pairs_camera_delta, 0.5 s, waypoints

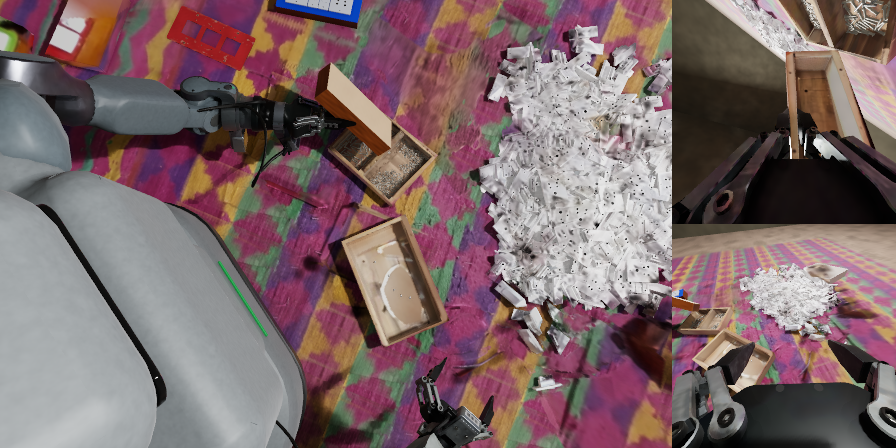R 232 266 986, 52 -56 64, 77 64 -6, 101. L 29 -199 1097, 100 9 -1, 7 -77 64, 10. Camera 1233, 0 -8 -100

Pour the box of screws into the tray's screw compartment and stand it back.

L: position x=-5 y=-1 z=-4 rotation rx=-1.5 ry=-2.4 rz=-0.7 grip=-10
